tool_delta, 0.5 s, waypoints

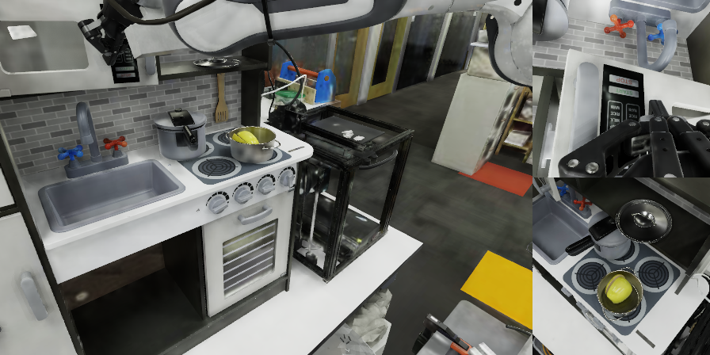R -272 112 608, -58 68 45, -61 1 -79, 0. Camera 377, 2 49 87, 100 -4 0

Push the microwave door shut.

R477488519502500503499
